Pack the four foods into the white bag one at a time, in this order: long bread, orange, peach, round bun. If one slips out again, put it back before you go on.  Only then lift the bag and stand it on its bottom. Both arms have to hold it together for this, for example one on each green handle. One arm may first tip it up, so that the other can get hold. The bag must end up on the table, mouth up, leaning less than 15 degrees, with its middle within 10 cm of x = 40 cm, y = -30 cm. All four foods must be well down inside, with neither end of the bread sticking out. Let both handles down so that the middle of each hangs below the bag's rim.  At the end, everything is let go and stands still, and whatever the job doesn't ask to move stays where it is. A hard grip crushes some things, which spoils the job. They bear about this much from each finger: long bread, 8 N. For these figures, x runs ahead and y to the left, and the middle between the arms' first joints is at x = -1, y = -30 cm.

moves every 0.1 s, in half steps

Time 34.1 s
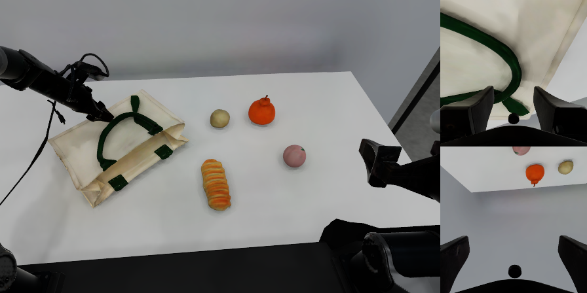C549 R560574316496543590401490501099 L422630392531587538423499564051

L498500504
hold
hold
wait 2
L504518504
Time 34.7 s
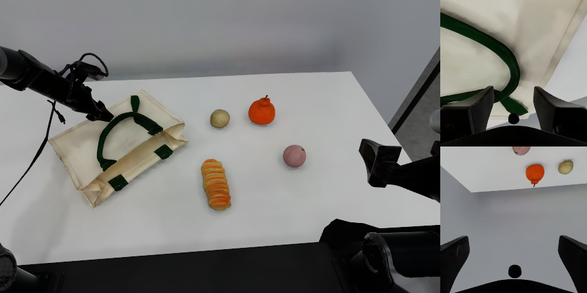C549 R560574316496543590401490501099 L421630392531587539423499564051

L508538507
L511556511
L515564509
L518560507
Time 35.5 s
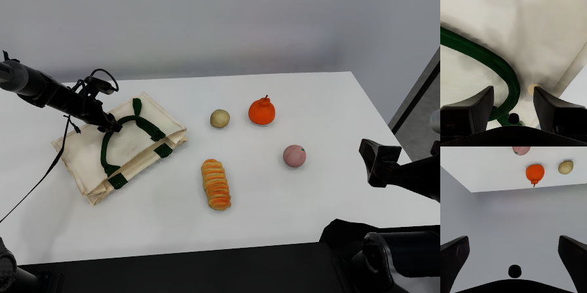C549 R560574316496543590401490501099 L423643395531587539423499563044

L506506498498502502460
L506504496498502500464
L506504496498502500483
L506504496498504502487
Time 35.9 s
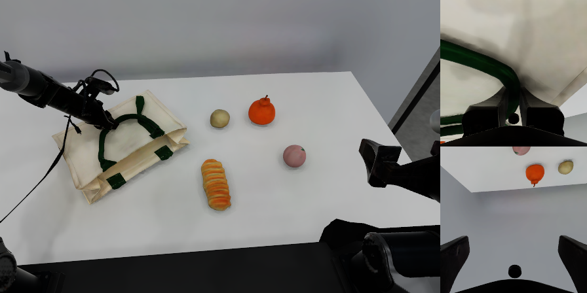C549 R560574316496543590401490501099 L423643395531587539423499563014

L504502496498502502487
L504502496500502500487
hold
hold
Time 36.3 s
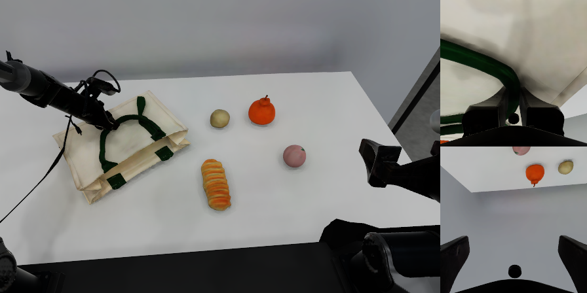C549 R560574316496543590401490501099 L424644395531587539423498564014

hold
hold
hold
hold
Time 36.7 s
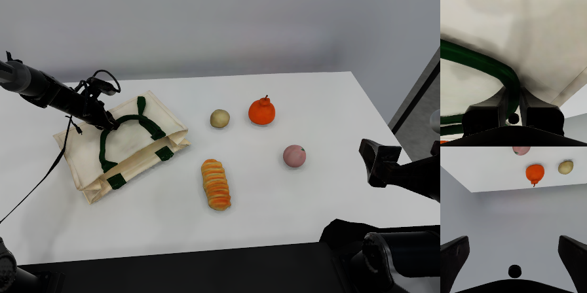C549 R560574316496543590401490501099 L424644395531587539423498564014

hold
hold
hold
hold
R456488529497478510487 L502472496500498500490
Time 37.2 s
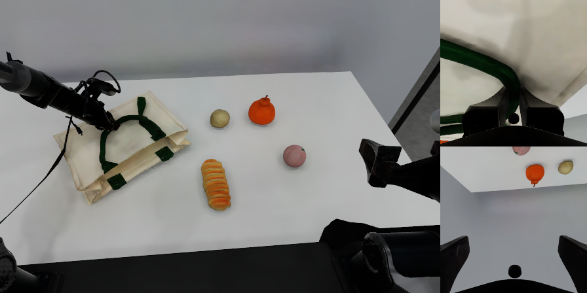C549 R560574317495544590401489500097 L424644394531587539423499564014

R414474556496458522487 L508444495500496498490
R376466573496444532493 L513414489500492498490
R360464576495442536500 L519394483502492498490
R355474570491450537500 L522388474500492498490
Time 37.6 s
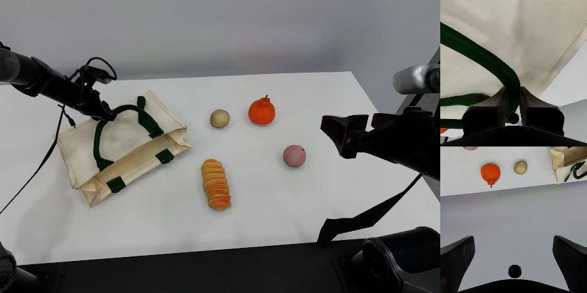C549 R541569326463544582408473473087 L425631393529586541420498560014

R353484564485456539500 L522388468500492498490
R352502555479466537500 L521390463500490498490
R354516552475474534500 L519392461502488498490
R358538544474484530500 L521394459502486498490
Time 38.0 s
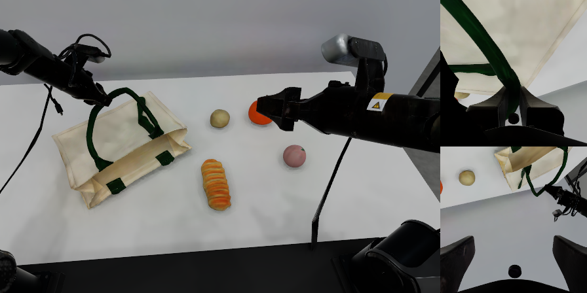C549 R516570333439545565422452460087 L429613388528585544417498556014

R363554538474490524500 L523396458504486498490
R374576527475498514500 L523398456504486496490
R386594520473504506500 L523398454506484496490
R405614507478510494500 L519396457506484494490
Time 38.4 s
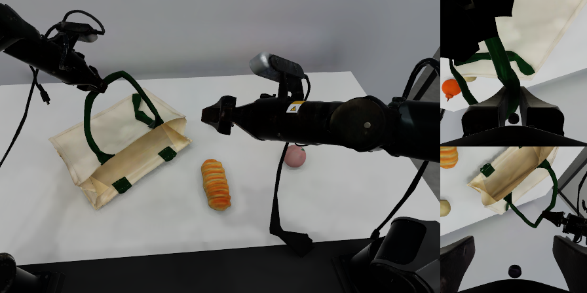C549 R495583337434551555427441466087 L433597381526584548413499549014

R420626500483514487500 L513392463508484495490
R443636490492518477500 L500388478511486493490
R463644485496520470500 L488382493512486495490
R487648479507520460500 L477384510512490495490
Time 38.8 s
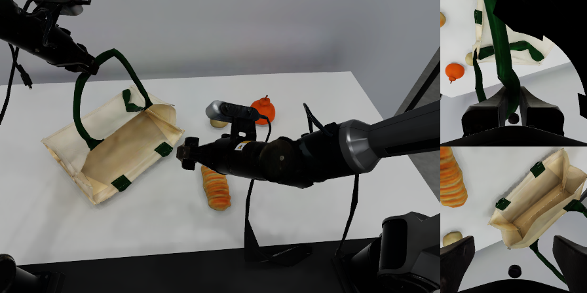C549 R485607335446562556417449477087 L434581378525581553410500543014

R508648474513520453500 L469390518512492497490
R532634472524516450500 L469410516510494499490
R548620473532514448500 L473426510508494499490
R558590480538510451500 L483454507506496498490
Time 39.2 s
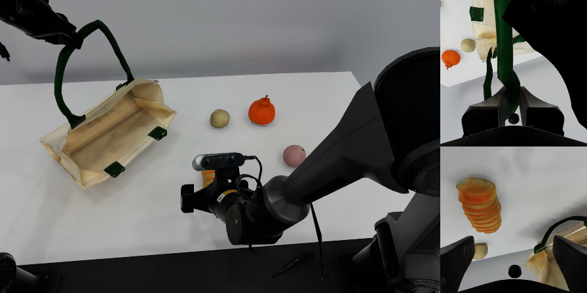C549 R489631329469567567405476480087 L429569381525578557409499541014

R565570485542508451500 L490470505
R549538493530506468500 L494480504
R528516502517504483500 L496482504
R512502505509502493500 L496482506
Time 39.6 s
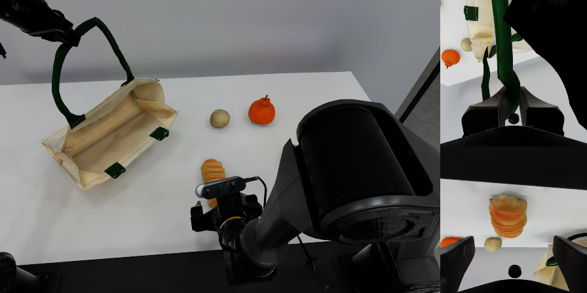C549 R495638328481561577402495480087 L429568380525578557409499541014

R506500504504500496500 L496482506
R504500502 L498484504
R504500502 L500490502
R504500502 L500494500
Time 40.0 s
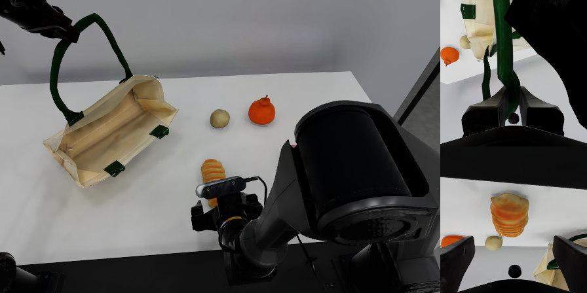C549 R496638328481560578402495480087 L429567381525578558409498541014

L498496500
L498496500
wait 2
R496514526
R490526551
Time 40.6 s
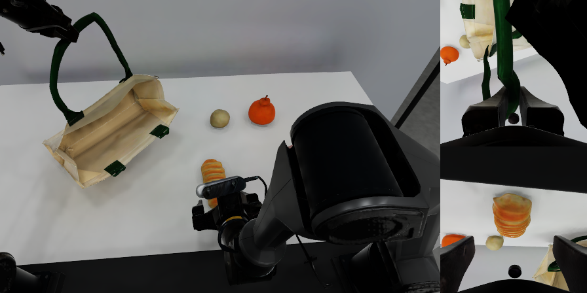C549 R496639329482560578402497480087 L429566381525577558409499541014

R483532565
R477534563
R478536553
R483534545
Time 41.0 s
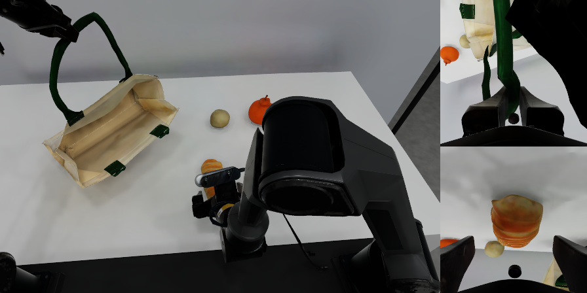C549 R495646340484560578402499480087 L429566381525577558409499541014

R485526535
R486520527
R486518523
R489516519
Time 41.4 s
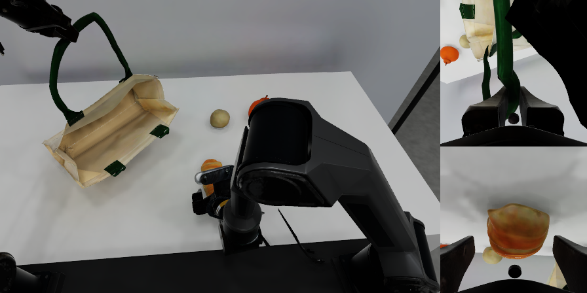C549 R494650344483561578402499480087 L429566381525577558409499541014

R489514517
R489512515
R489512515
R489512515
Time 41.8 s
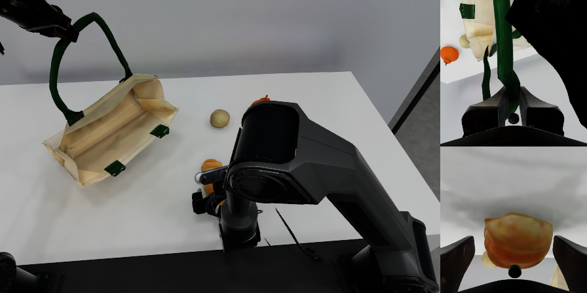C549 R494653345483561578402499480087 L429566381525577558409499541014

R489508511
R491502509502500504469
R491498507502500504469
R492498505500500504482
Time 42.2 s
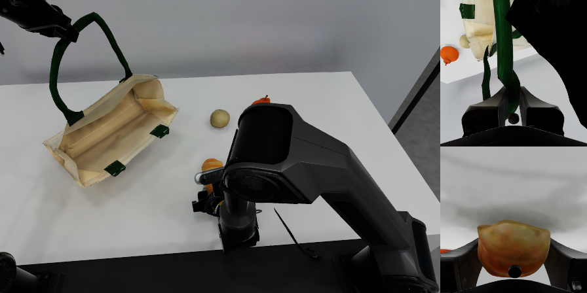C549 R494654346483560578402499479058 L429566381525577558409499541014

R492498505
R492498503
R494498504
R496498502
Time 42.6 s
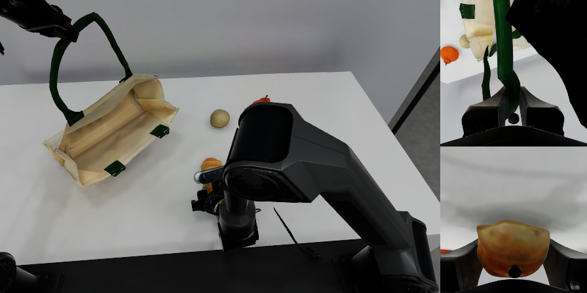C549 R493654347483560578402498479057 L429566381525577558409499541014

hold
hold
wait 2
R496472500500496502500
R494446502500490502500
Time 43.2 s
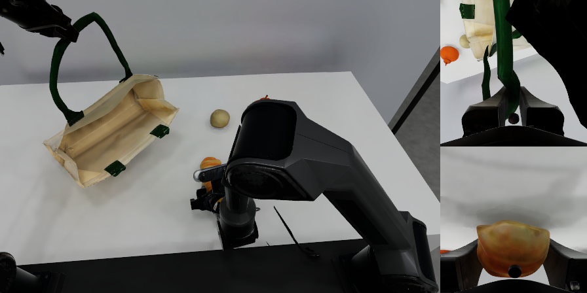C549 R492651347481560578402496479057 L429566381525577558409499541014

R474416498498476504500
R458402495496462504500
R423414488494452506500
R395428486491446507500
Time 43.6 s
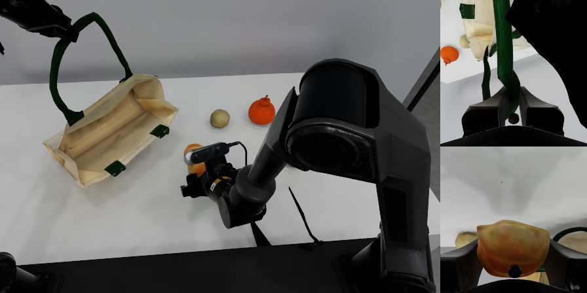C549 R483637346464561570408489462057 L429566381525577558409499541014

R377440485494442506500
R371440487496440504500
R378430495504438496500
R386422502511438493500
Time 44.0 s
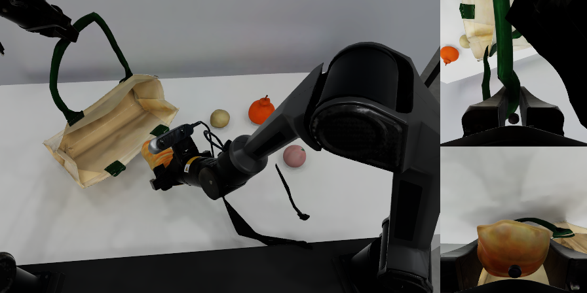C549 R465628343444562555423485438057 L429566381525577558409499541014

R413420516517444485500
R436422525521452481500
R466434528521466481500
R482446529519476483500
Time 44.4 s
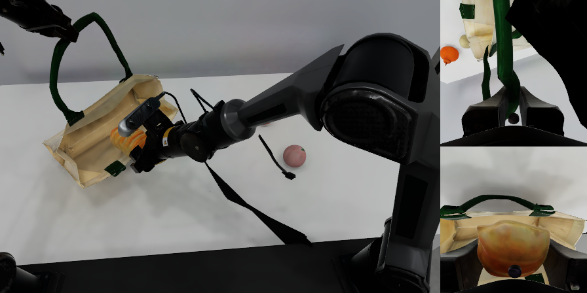C549 R453616347435563543444498417057 L429566381525577558409499541014

R493468518513486489500
R497482508508494495500
R498490502
R498490500
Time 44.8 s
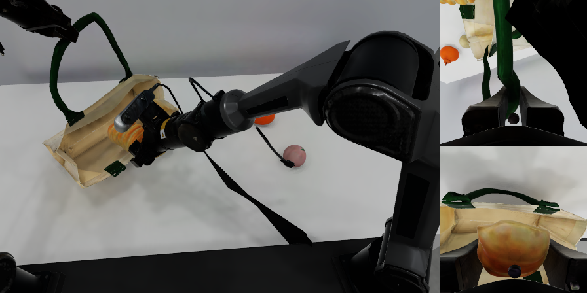C549 R453615348436564543448504415057 L429566381525577558409499541014

R498490500
R496490500
R496492500
R496494500
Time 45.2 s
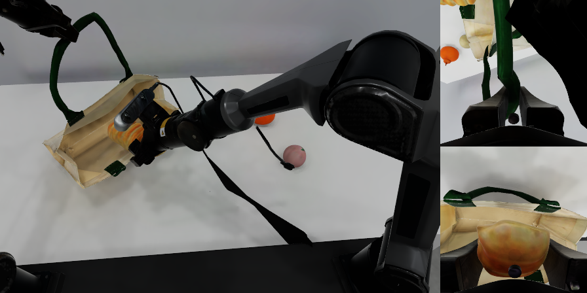C549 R453614349436564543447504415057 L429566381525577558409499541014

R496496498
R498498498
hold
hold
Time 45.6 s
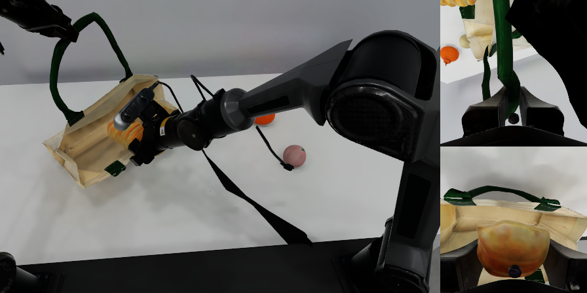C549 R453614349436563543447504415057 L429566381525577558409499541014

R483512515
R466526532500502500500
R453540547
R452556557498504498500
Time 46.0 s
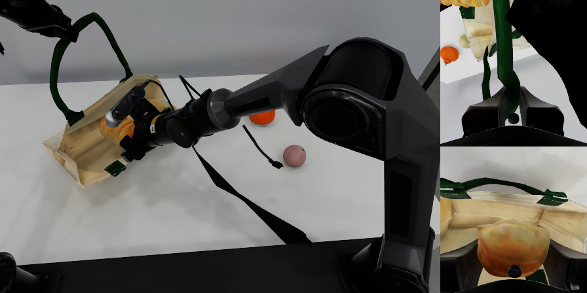C549 R446616353435562544447504415057 L429566381525577558409499541014

R453560563498506498500
R453562567498506498500
R455558565498506496500
R457558563498506496500
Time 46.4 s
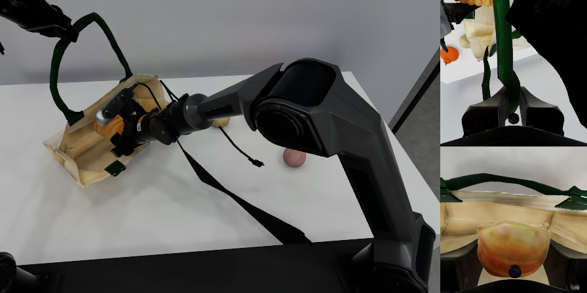C549 R436624363435562545446504416057 L429566381525577558409499541014

R466550554498506496500
R475544546498506498500
R490530531
R501520520
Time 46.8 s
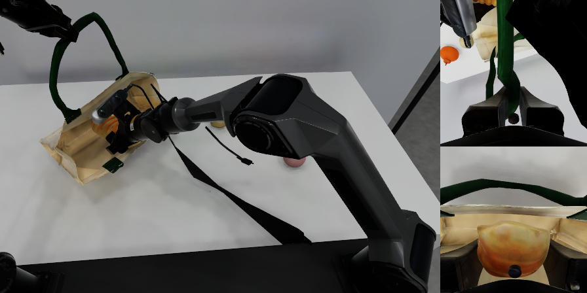C549 R431629368436562545444503417057 L429566381525577558409499540014

R507514513
R507512511
R507514511
R507514509
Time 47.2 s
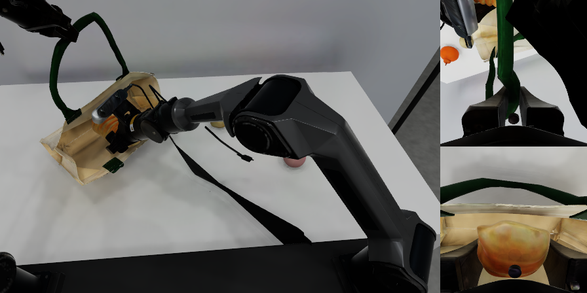C549 R431629369436562546444504417057 L429566381525577558409499540014

R507512509
R506508504
R502504502
hold
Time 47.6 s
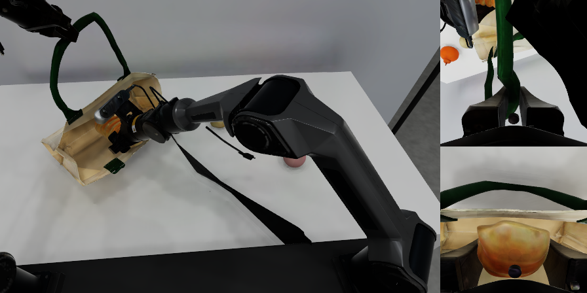C549 R432630370437563546443504418057 L429566381525577558409499540014

hold
hold
hold
hold
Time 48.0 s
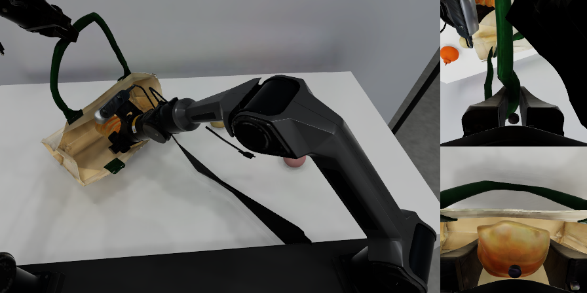C549 R432631370437563546443504418057 L429566381525577558409499540014

hold
hold
R500500498500500500516
R500500498500500500516
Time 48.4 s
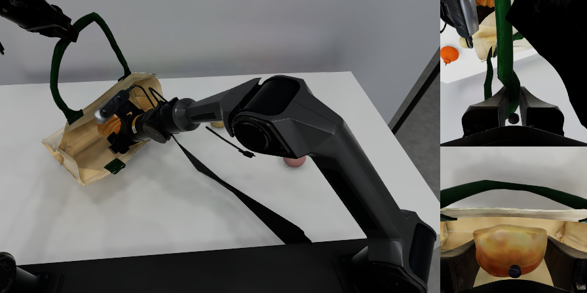C549 R432630370438563546443504418068 L429566381525577558409499540014

R500500498500500500509
hold
hold
hold
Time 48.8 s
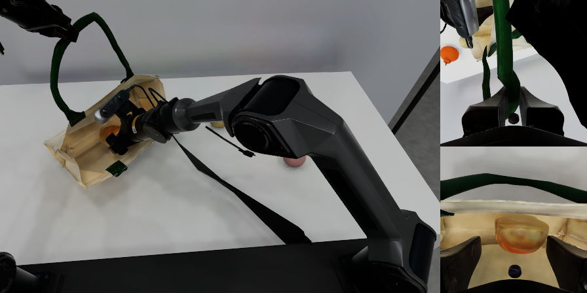C549 R432630370438563546443504418072 L429566381525577558409499540014

R516480479500498498500
R533462460
R558434440500496498500
R571410427
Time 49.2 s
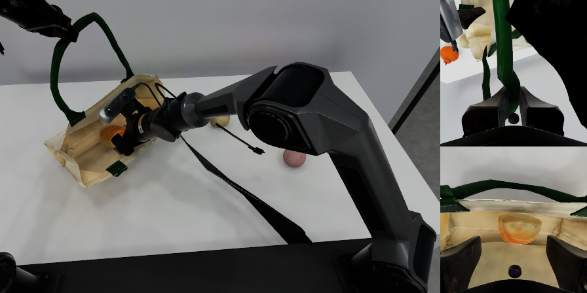C549 R440625364439565545444505418072 L429566381525577558409499540014

R593424465496506496527
R610448506491516491527
R623486553485526483515
R632514582479532478500
